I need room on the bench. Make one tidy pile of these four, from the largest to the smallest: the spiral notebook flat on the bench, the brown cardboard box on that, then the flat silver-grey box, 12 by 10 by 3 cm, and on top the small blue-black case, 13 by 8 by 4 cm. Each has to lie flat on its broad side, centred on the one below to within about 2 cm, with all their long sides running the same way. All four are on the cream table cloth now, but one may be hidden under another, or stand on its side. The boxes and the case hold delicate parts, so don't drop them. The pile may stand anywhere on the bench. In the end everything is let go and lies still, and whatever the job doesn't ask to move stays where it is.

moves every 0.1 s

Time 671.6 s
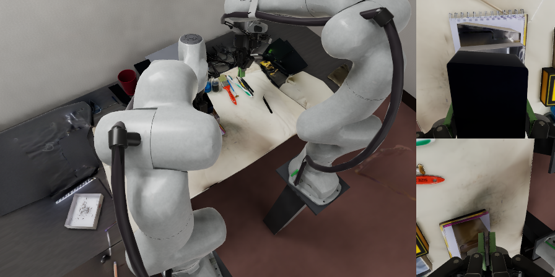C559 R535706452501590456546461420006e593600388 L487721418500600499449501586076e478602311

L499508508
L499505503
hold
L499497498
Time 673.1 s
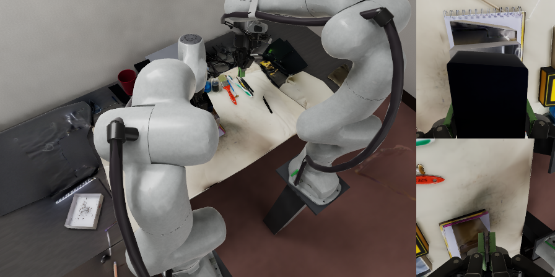C559 R535706452501590456546461420006e593600388 L487722420501600499449501586076e477603313

hold
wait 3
L500505500500498499490
L500510500
L501513500500497499490
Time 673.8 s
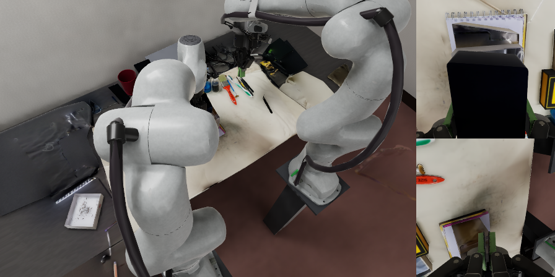C559 R535706452501590456546461420006e593600388 L486723419500600499448501586076e477603313

L502514501
L503515503
L503515505
L503516506
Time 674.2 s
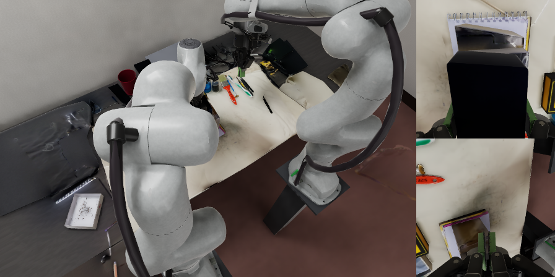C559 R535706452501590456546461420006e593600388 L486725418501600499447501585076e477603313

L503516507
L503515507
L503513508
L504511508
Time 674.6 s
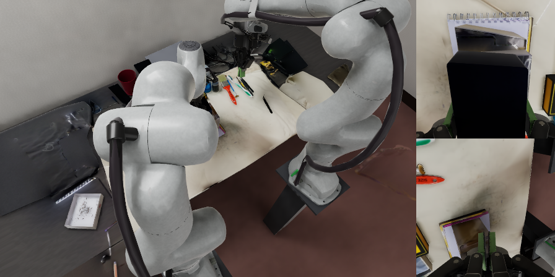C559 R535706452501590456546461420006e593600388 L486726417501600499447501585076e477603313

L504510508
L504509508
L504509508
L504509508
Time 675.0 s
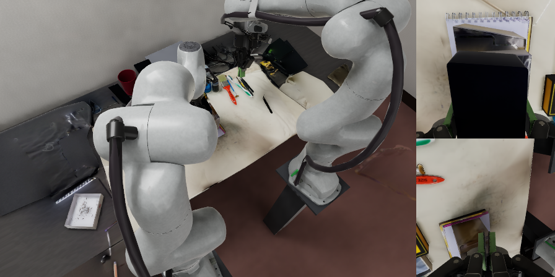C559 R535706452501590456546461420006e593600388 L486728418501600499447501585076e477603314

L503507507
L502503506
L502501505
L502501504
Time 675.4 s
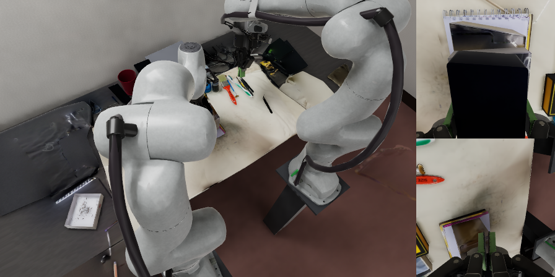C559 R535706452501590456546461420006e593600388 L486729419501600500447501585076e476604315

L501501502
hold
hold
hold
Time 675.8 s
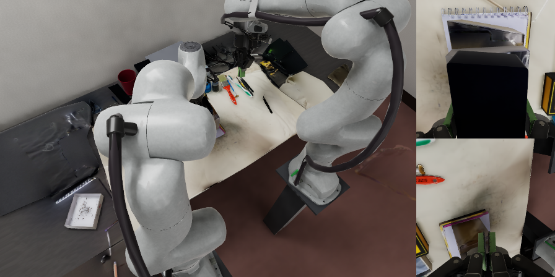C559 R535706452501590456546461420006e593600388 L487729420501600500447501584076e476604316

L500501499499500500514
L500501499499500500512
L500501499499500500512
L500500499499500500506
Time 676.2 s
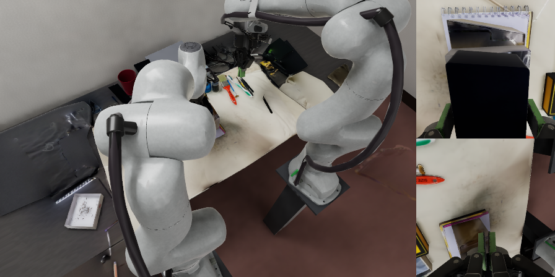C559 R535706452501590456546461420006e593600388 L487729420502600499447501584088e476604317

L499499498
L498497498
L498496497
L499496497
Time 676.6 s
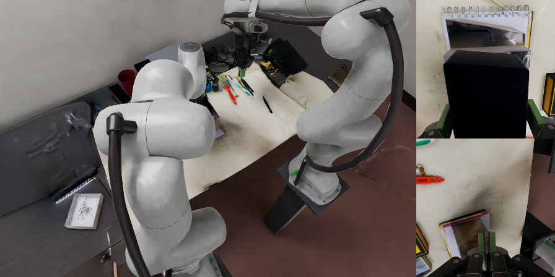C559 R535706452501590456546461420006e593600388 L487730420502600499446502584088e476605317

L499497497
L499497497
L499497497
L499496498
L499494498
L499489498
